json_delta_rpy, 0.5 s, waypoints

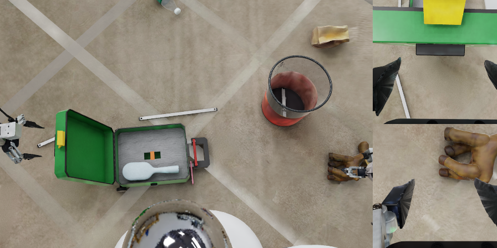R 255 -639 180, 25 11 -96, -7 -99 -13, 67. L 419 418 378, -1 -62 -78, -100 1 1, 92. Camera 99 -10 1425, 30 -3 -95, -10 -99 0

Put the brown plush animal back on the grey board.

{"right": {"position": {"x": -13.3, "y": -86.8, "z": -11.9}, "rotation": {"roll": -1.6, "pitch": 2.2, "yaw": -8.8}, "grip": 0.73}, "left": {"position": {"x": -0.1, "y": 0.1, "z": -0.1}, "grip": 1.00}}
